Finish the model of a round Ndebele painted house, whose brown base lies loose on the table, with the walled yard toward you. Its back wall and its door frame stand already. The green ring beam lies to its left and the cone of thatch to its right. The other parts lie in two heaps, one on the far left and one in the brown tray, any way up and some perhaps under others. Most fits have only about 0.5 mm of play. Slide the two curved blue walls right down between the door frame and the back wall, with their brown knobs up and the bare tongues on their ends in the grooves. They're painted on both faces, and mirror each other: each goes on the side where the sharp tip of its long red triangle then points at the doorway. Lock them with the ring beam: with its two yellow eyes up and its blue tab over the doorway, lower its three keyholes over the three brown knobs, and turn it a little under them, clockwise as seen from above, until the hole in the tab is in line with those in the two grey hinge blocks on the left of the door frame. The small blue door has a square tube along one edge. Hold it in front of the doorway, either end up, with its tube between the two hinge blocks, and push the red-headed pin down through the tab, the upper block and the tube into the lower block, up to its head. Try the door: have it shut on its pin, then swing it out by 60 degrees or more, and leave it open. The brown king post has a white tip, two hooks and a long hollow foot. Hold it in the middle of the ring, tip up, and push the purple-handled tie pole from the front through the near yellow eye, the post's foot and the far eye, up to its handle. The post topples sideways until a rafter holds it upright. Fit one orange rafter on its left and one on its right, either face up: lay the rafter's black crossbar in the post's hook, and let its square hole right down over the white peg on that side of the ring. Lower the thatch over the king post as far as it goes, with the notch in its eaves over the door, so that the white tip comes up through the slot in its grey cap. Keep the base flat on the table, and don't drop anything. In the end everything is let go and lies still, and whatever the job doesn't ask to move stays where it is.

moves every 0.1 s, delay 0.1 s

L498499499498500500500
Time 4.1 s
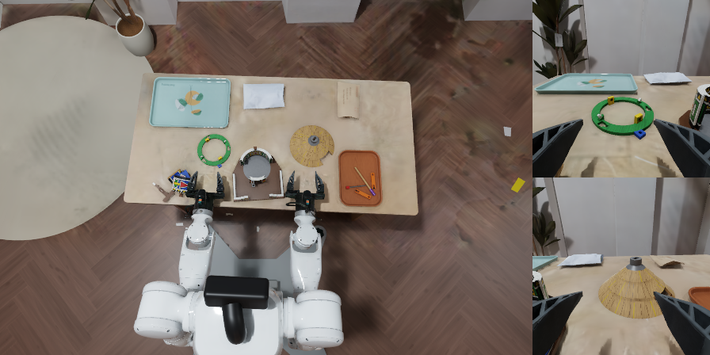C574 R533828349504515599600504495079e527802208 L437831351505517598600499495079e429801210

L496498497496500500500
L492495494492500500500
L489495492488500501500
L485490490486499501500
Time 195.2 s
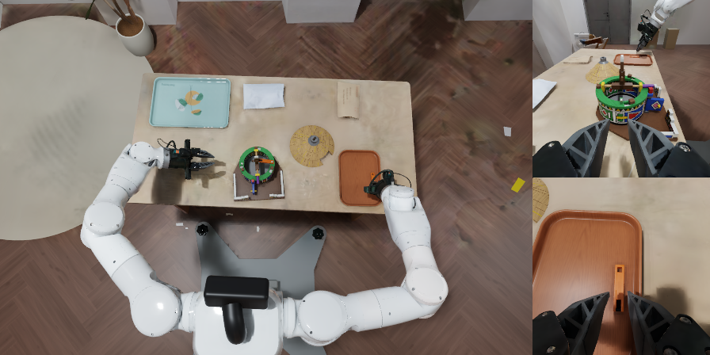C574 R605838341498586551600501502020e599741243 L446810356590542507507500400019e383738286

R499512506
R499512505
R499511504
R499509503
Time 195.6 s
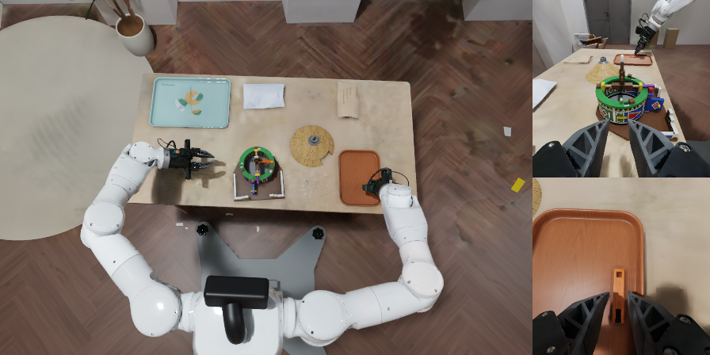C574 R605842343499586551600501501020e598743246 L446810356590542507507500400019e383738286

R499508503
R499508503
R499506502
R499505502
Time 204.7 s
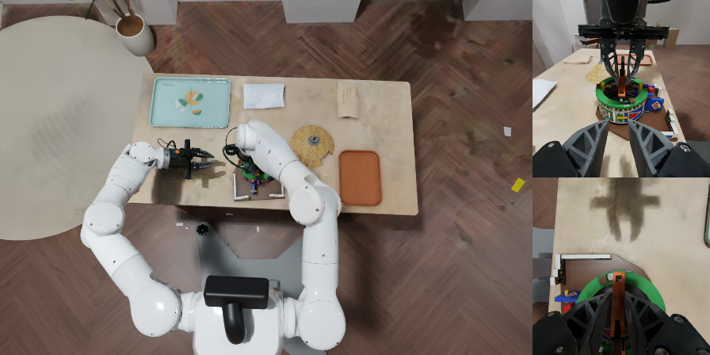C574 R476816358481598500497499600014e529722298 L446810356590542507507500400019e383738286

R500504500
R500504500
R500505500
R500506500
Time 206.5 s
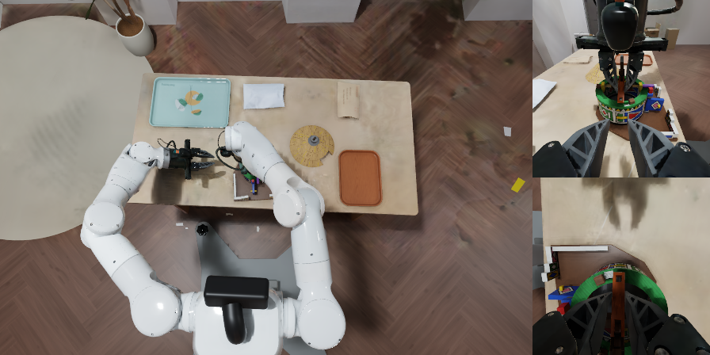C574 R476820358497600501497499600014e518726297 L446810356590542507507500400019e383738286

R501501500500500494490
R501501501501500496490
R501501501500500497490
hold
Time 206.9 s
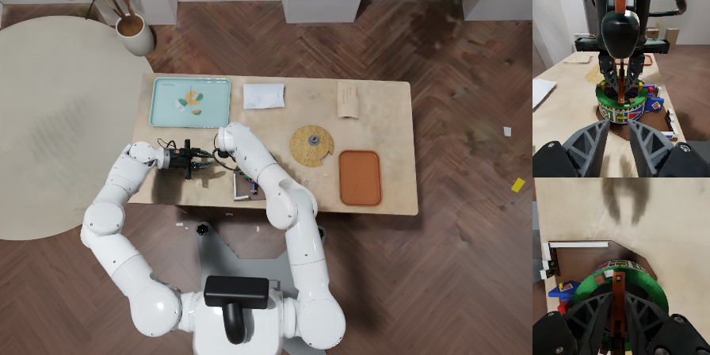C574 R477820358504600501497499600014e514727297 L446810356590542507507500400019e383738286

hold
hold
hold
R501500500500500500514
hold
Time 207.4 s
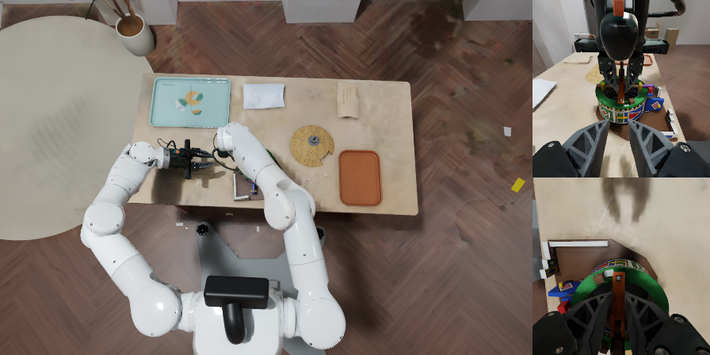C574 R477821358505600501497500600014e512728296 L446810356590542507507500400019e383738286

R500500500500500500496
R500499500500500500489
R500499500500500500494
hold
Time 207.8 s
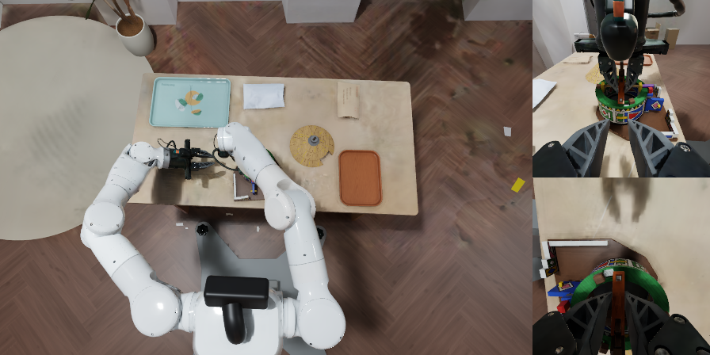C574 R477821358505600501497499600014e513728297 L446810356590542507507500400019e383738286

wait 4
R500496500500500500508
R499492500500500500508
R501485501501501501506
R503480501
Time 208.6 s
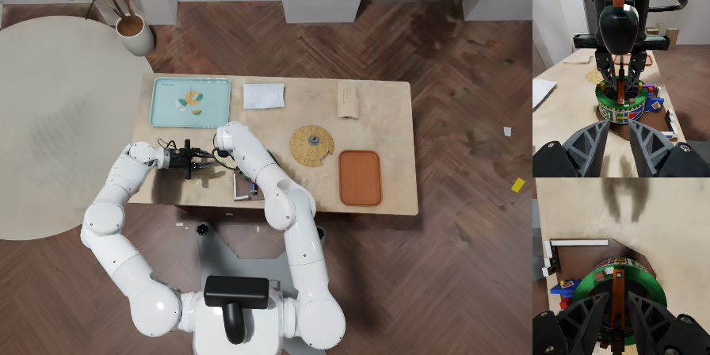C574 R477818358505600501497499600021e513726296 L446810356590542507507500400019e383738286

R510472504501504502500
R514468505501506504500
R523466508502508506505e537477500
R528467509503509506505e543479499
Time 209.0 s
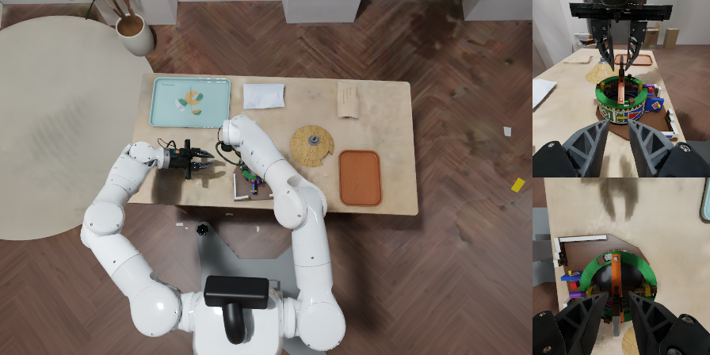C574 R482807359501600502503498600024e521718296 L446810356590542507507500400019e383738286

R531470511503510508507
R534473511503511509505
R536481511503512508506
R533486510503511508500
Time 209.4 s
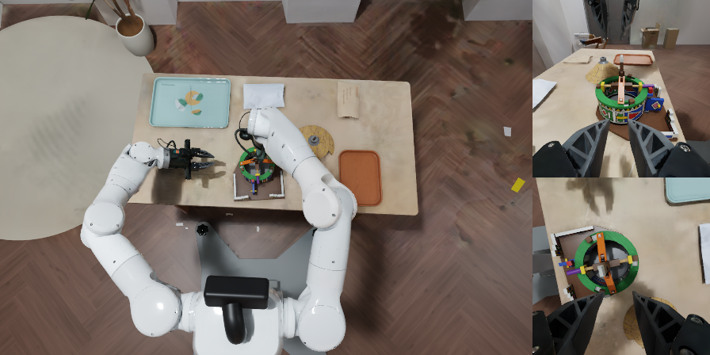C574 R496796364491599507519495598032e538711295 L446810356590542507507500400019e383738286

R523492507502508506500
R526495508502508506505
R529498509502510507505
R526499509502509506500
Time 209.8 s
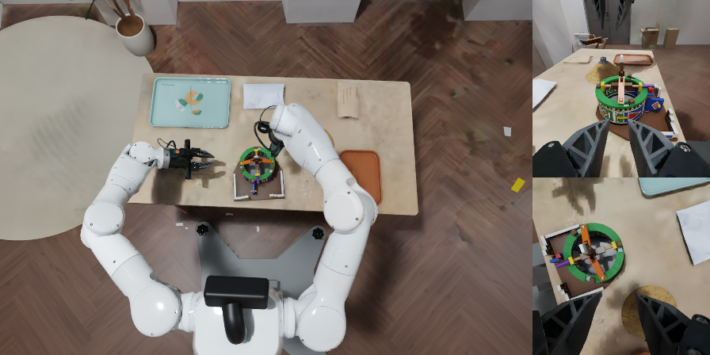C574 R508793367483598512533494594038e550710292 L446810356590542507507500400019e383738286

R524504507502508506500
R527509508502509507500
R527509507502508506500
R525512507502508506507
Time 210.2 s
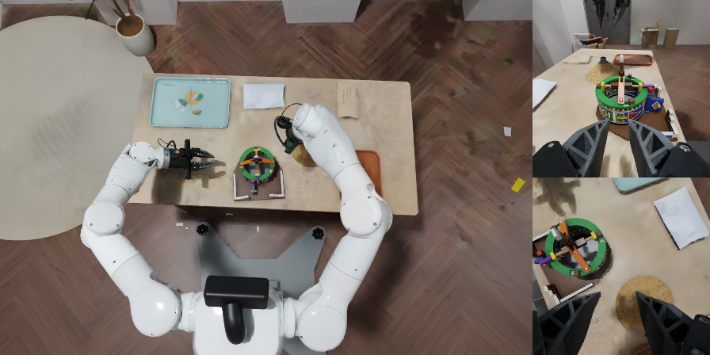C574 R519794371477596518545494589039e560713289 L446810356590542507507500400019e383738286

R526515508502509506507
R525515507501508505500
R523517507501507505500
R525521508502508506500
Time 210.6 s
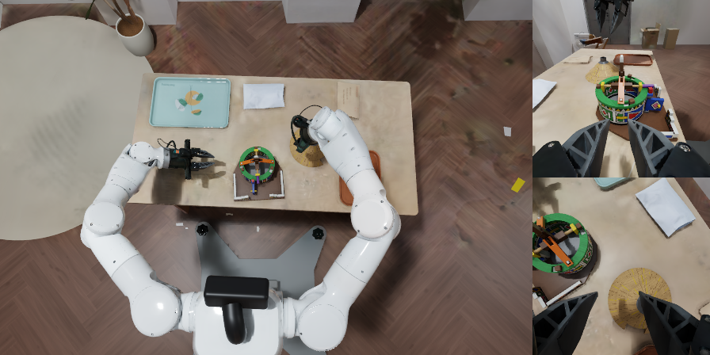C574 R529799374472593524555495583046e566718287 L446810356590542507507500400019e383738286

R524521506501508505500
R521522506501507505500
R519523507502507505500
R521525505501507504500
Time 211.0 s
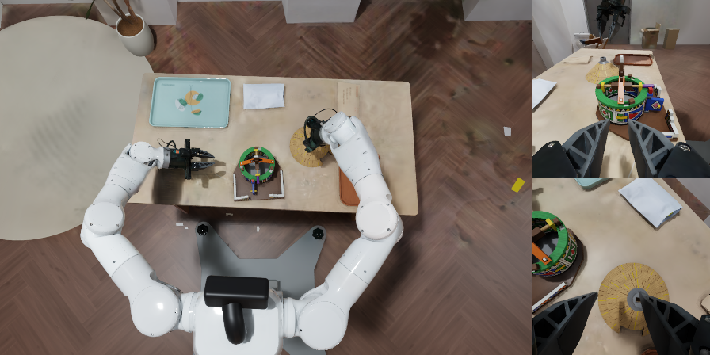C574 R539809378467589530565498576046e570725285 L446810356590542507507500400019e383738286

R512515503500504502500
R508512503501503501500e503513499
R507512503501503502500e504514498
R508514501500503503500
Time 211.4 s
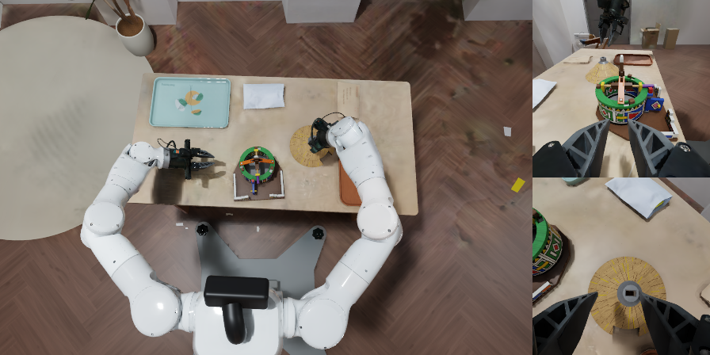C574 R543814379467588533568499573046e572729285 L446810356590542507507500400019e383738286

R508511502
R506509502500502501500
R504506502
R502506501501501501500
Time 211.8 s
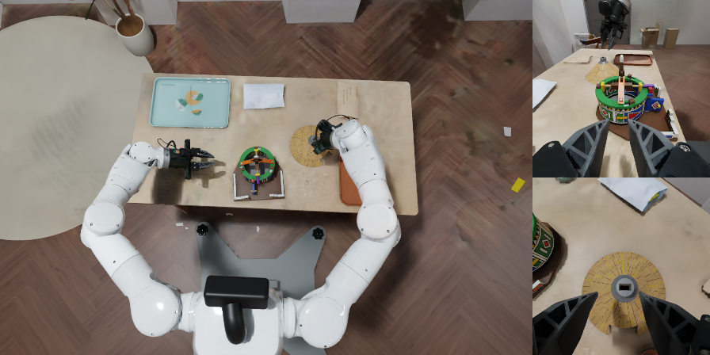C574 R546818379466588534570500571046e572733285 L446810356590542507507500400019e383738286

R503506501
R504508500500502501500
R504507501
R502504501
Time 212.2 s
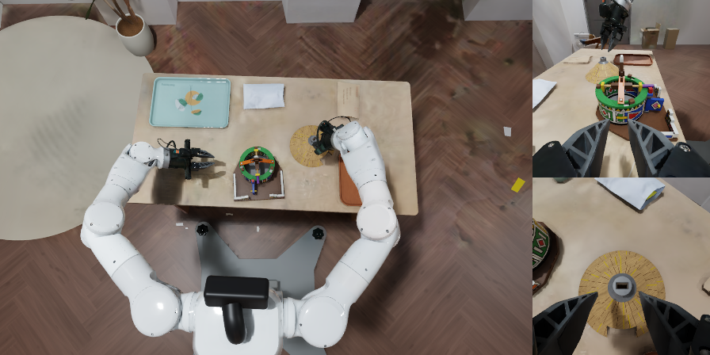C574 R547820380465587535571500570046e572734285 L446810356590542507507500400019e383738286

hold
hold
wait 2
R498503501
R498504502
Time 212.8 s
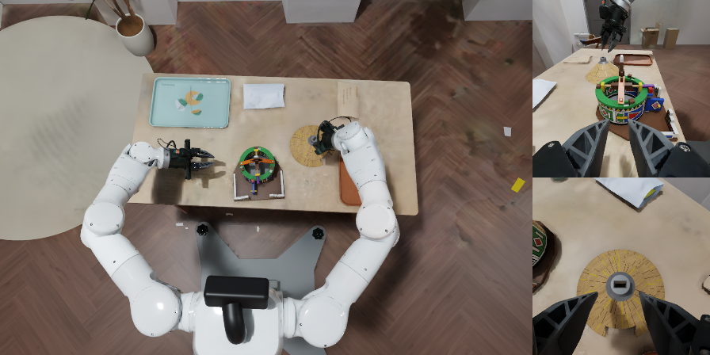C574 R547821380465587535572500570046e571735285 L446810356590542507507500400019e383738286

R496508504500499501500
R495510506
R495512506
R496510505
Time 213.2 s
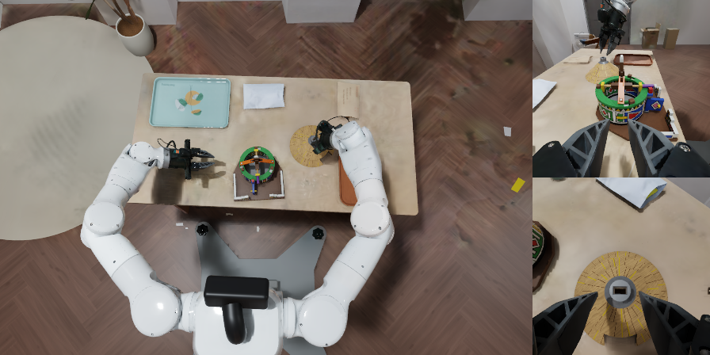C574 R545824382464586535571501571046e569738287 L446810356590542507507500400020e383738286

R497508503
R499504502
R498504502
R498505503
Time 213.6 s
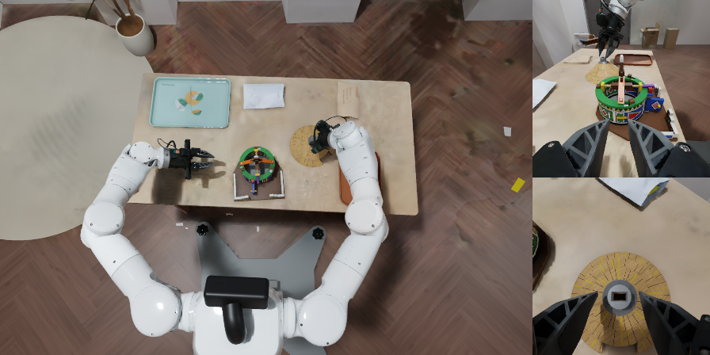C574 R544826383464587535571501571046e566740289 L446810356590542507507500400020e383738286

R497507502
R498506502
R498504501
R499502501500499500460
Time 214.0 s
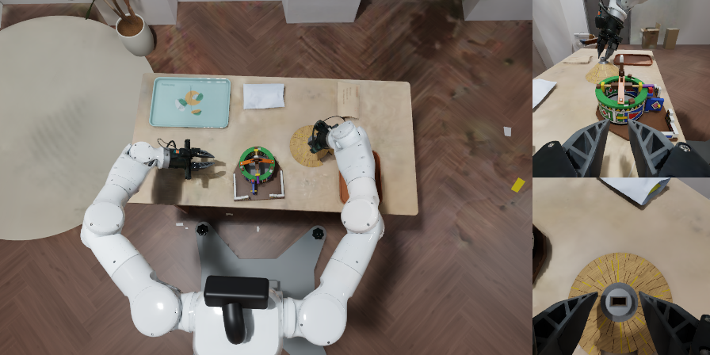C574 R543829384464587535571501571046e564742290 L446810356590542507507500400020e383738286

R500501500500499500460
R501501500500500500468
R501501499500500500473
R501501499500500500473
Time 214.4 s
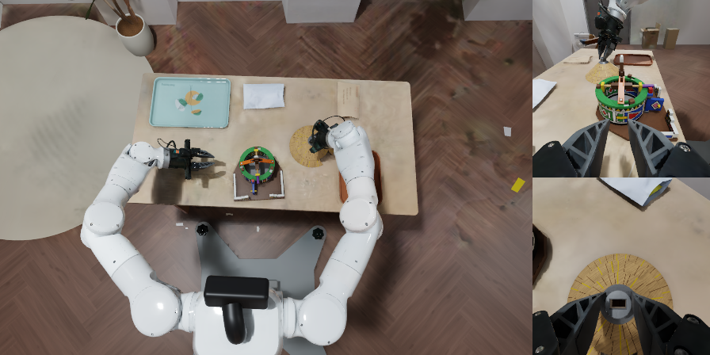C574 R543829384463586535570501571028e563742290 L446810356590542507507500400020e383738286

R501501499500500500473
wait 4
L503501498499498500500
L506501496499497501500
L511503490499493502500
L515504488498490503500
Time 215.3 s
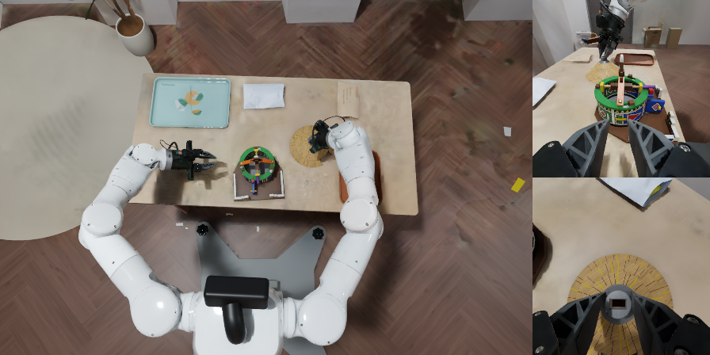C574 R543829384463586535570501571028e564742290 L449811355589544512513500401020e381736283

L523505480497488503493
L527505479498486504493
L529505476497486504493
L530505476497485504500
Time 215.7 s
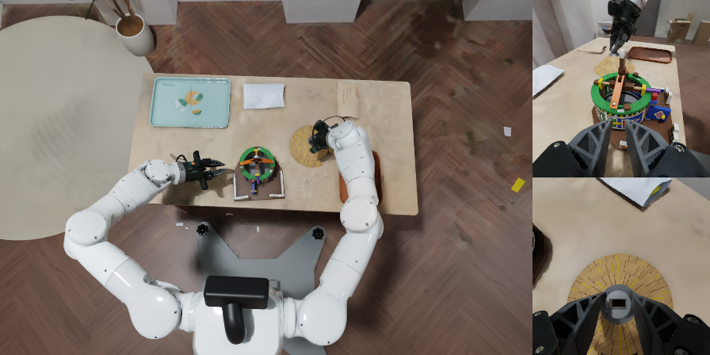C574 R543829384463586535570501571028e564742290 L458814350583550526531498405013e376732278

L518502484498492502500e493502490
L518502483498492502500e495505493
L522505485498485504500
L532507474497486503500
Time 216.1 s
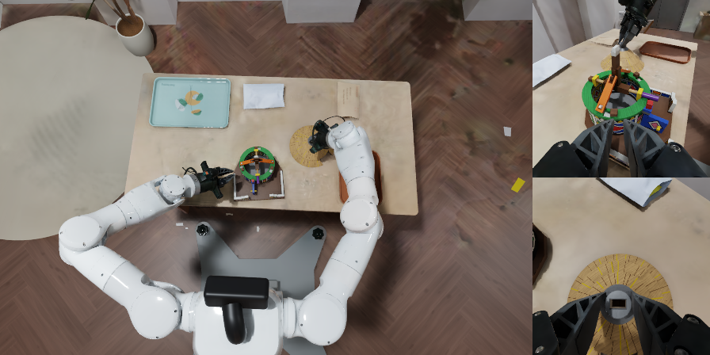C574 R543829384463586535570501571028e564742290 L467816343572556542551499414010e374732276

L533507475497486504500
L532508476497487504491
L529506479497490503491
L520505484497493502500
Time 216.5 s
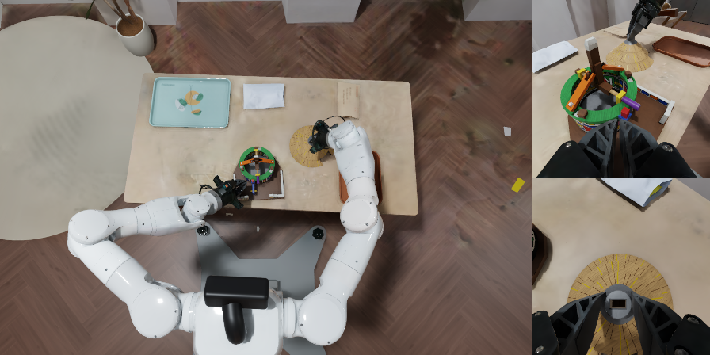C574 R543829384463586535570501571028e564742290 L477819336559561553567500425001e378734280

L517505491499495501500e511513510
L515507494499495501500e512514510
L514507494498496501500
L510504496
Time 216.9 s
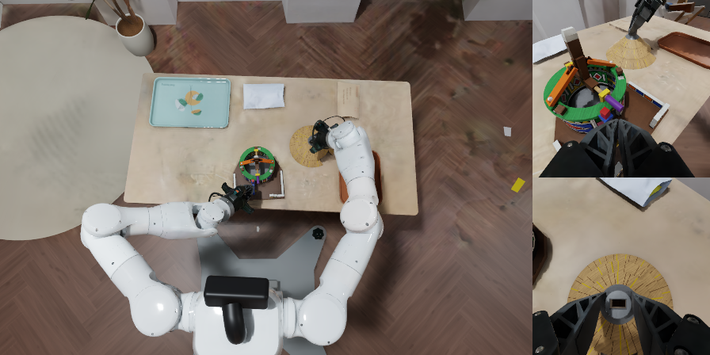C574 R543829384463586535570501571028e564742290 L484822333552564557574500432000e383739286

L507503499500499500500
L505505502
L506505502500499500500
L505504503
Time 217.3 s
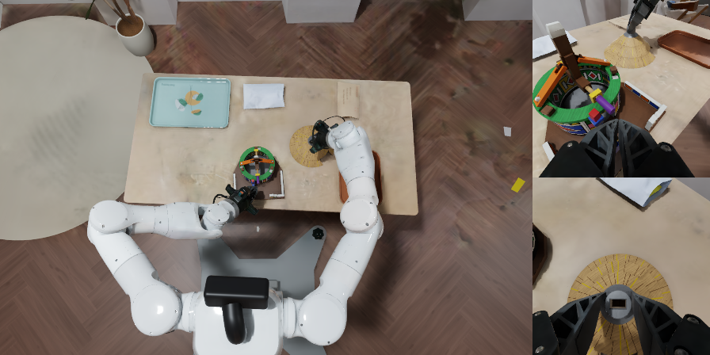C574 R543829384463586535570501571028e564742290 L486823333552564557574500433000e386741288

L504504503
L503504504
L502502502
hold
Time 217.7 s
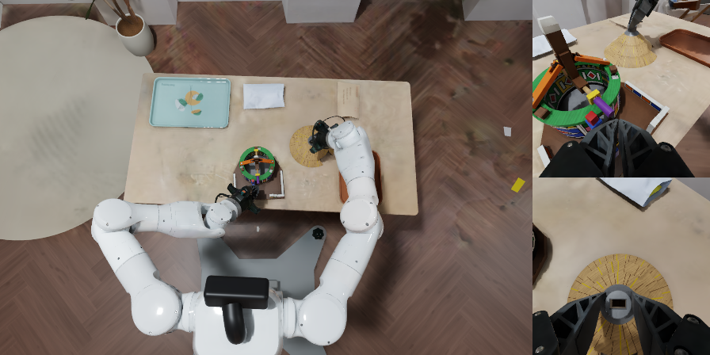C574 R543829384463586535570501571028e564742290 L487825334551564557574500433000e388742289

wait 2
L501500501
L501500502
L500500505
L500500507
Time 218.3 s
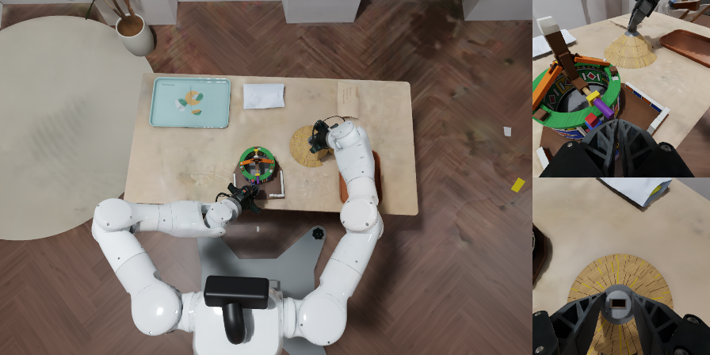C574 R543829384463586535570501571028e564742290 L488825335552564557574500433000e388742289

L500500508
L500500508
L499500506
L499499505
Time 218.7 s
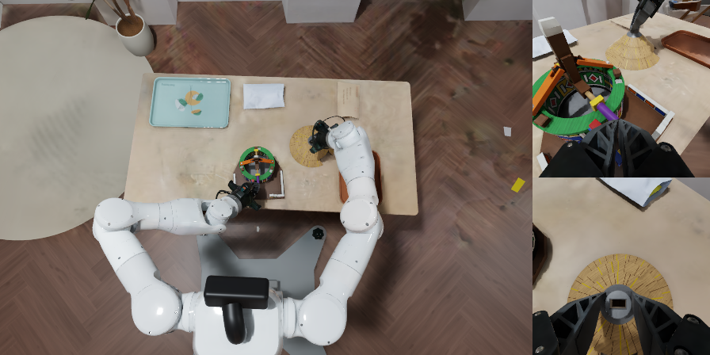C574 R543829384463586535570501571028e564742290 L488825337552564557574499433000e389742289

L499499504
L499499504
L498499504
L498499504
L498499504
L498499504
L498499503
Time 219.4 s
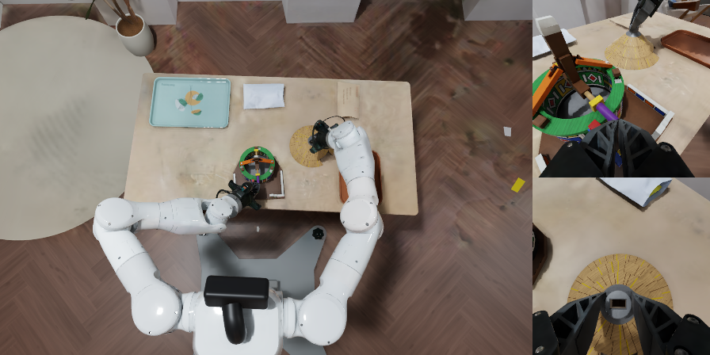C574 R543829384463586535570501571028e564742290 L488825337552564557574499433000e389742290

L499499502
L499499502
hold
hold
hold
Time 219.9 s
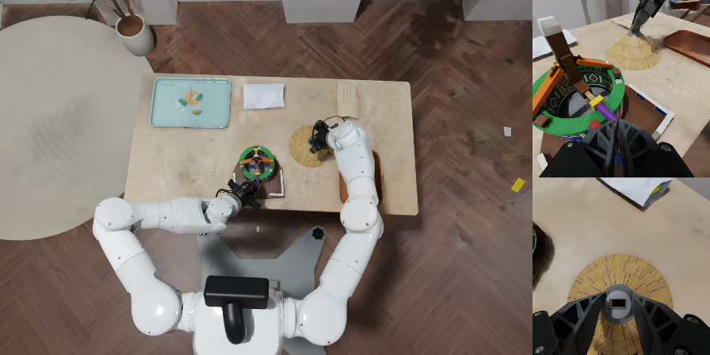C574 R543829384463586535570501571028e564742290 L488825338552564557574500433000e389742290

hold
R500496500 L500499498
R500492500 L499498497
R499482501500501500490 L498497493
R496473503 L496497490
R490462504503502501490 L494497490499502499500
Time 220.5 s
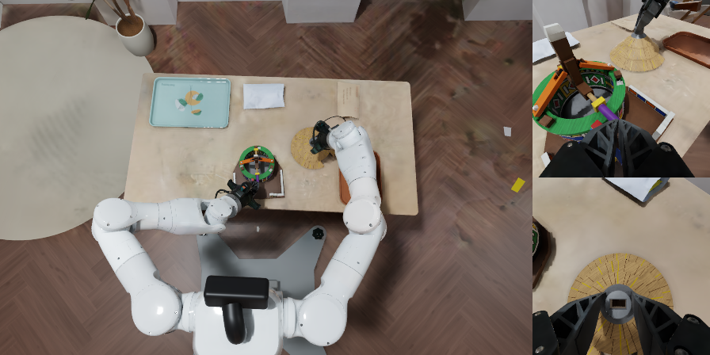C574 R544826382465588533571502570028e566739289 L487823338551563558575501434000e388741289

R486458502502503501490 L492497490499504499500
R485466502 L493499492499503499500
R483467502503502502490 L491499494499505499500
R481465498502505501490 L488498497499507498500
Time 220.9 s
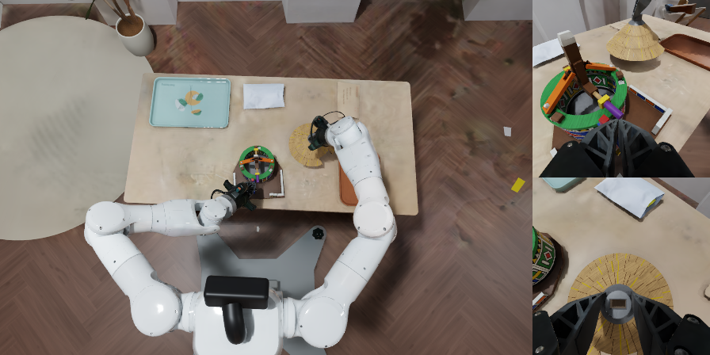C574 R541815381467588535574501567028e571732286 L484821336555562557572500430000e384739286

R479464499502504502490 L486498500499506499500
R476464499503503502490e509492493 L484499503500507498500
R477464497502505501490 L482498506500509497500
R476466498502505502490 L481499507500507498500
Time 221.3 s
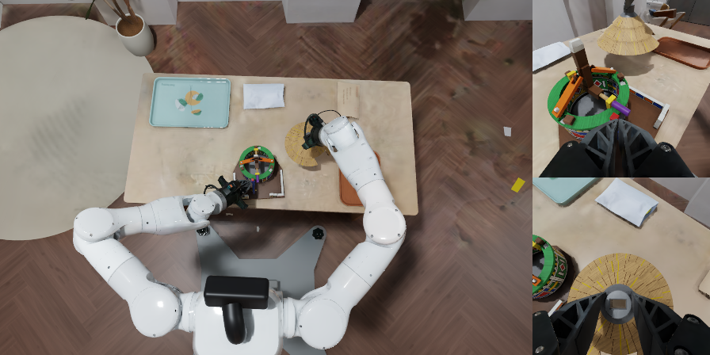C574 R535803378471588538580501560028e575728282 L478819338564559549562498422000e378736280

R475467497503505502490 L482498508500508498500
R474467495502507502490 L482498507500510497500
R474468496502505502490e499484499 L481498508501507498500e491502489
R472469496503505501490e496481500 L482498507500508498500e493503491
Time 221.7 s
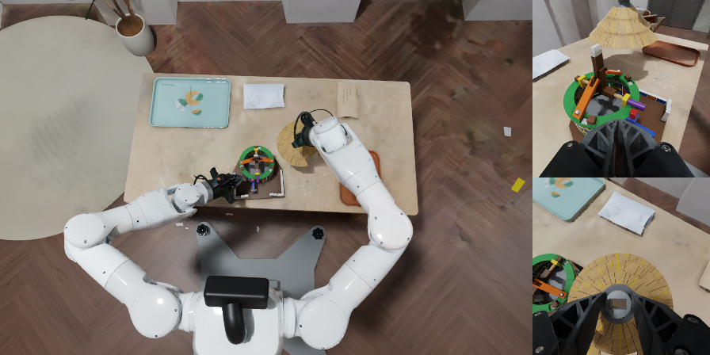C574 R526793375473587541586502552028e576725281 L471817343571556543552499415000e374734276

R473471494502507499490 L482498507500510497500
R472474493502505500490 L482498509500507497500
R470474494503506501490 L482499508500507497500
R468475492502509501490e488478504 L482497508501510497500
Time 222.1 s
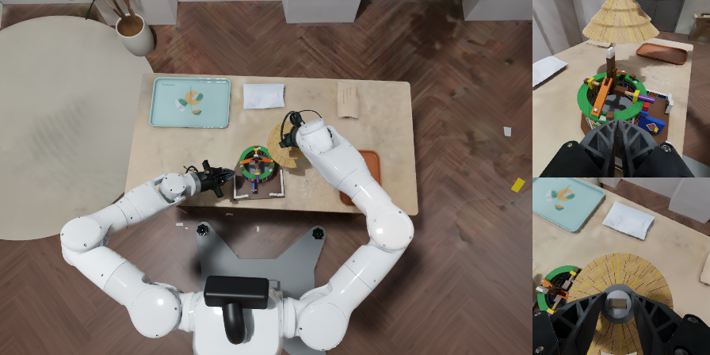C574 R519787372480588543590500543028e575720281 L465815346578552534542498409000e373735275

R468477492502507501490e486476504 L483498508501508498500
R471481493502508500490 L485499507500509498500
R468485490502510500490 L485499506500511497500
R467486490502508500490 L485499508500508497500
